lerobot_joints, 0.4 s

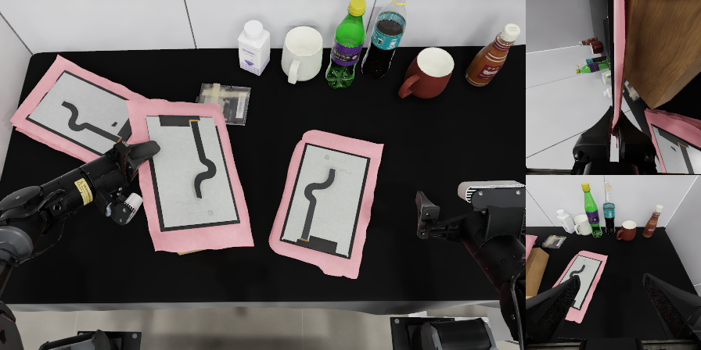R joints 1 31 -36 -1 46 2, 203 -301 227, 80 2 -60, 2 -100 -1, 100. L joints 10 79 -35 86 -53 50, 333 190 165, 62 -69 -38, -9 42 -90, 5. Camera -11 -3 857, 39 0 -92, -4 -100 -1
{"right_j1.pos": 1.1, "right_j2.pos": 31.4, "right_j3.pos": -35.7, "right_j4.pos": -1.5, "right_j5.pos": 45.7, "right_j6.pos": 1.9, "right_grip.pos": 100, "left_j1.pos": 9.9, "left_j2.pos": 79.5, "left_j3.pos": -35.1, "left_j4.pos": 86.1, "left_j5.pos": -52.8, "left_j6.pos": 49.6, "left_grip.pos": 5}

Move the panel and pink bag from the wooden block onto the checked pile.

{"right_j1.pos": 1.1, "right_j2.pos": 31.4, "right_j3.pos": -35.7, "right_j4.pos": -1.5, "right_j5.pos": 45.7, "right_j6.pos": 1.9, "right_grip.pos": 100, "left_j1.pos": 10.6, "left_j2.pos": 79.0, "left_j3.pos": -37.0, "left_j4.pos": 87.0, "left_j5.pos": -52.6, "left_j6.pos": 46.6, "left_grip.pos": 0}
